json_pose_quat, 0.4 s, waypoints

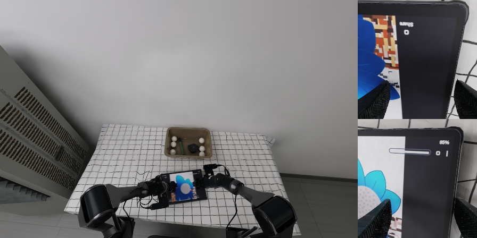R 246 -99 39, 21 37 -90, 31 -90 -30, 65. L 198 92 36, 24 -10 -97, -21 96 -16, 66. Camera -44 13 936, 65 4 -76, 8 -100 1
{"right": {"position": [0.246, -0.099, 0.039], "rotation": [0.175, -0.966, -0.137, -0.132], "gripper": 0.065}, "left": {"position": [0.198, 0.092, 0.036], "rotation": [0.114, -0.116, 0.985, -0.066], "gripper": 0.066}}

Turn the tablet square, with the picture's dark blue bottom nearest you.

{"right": {"position": [0.231, -0.084, 0.055], "rotation": [0.212, -0.967, -0.029, -0.138]}, "left": {"position": [0.238, 0.065, 0.060], "rotation": [0.191, 0.009, 0.973, -0.131], "gripper": 0.065}}
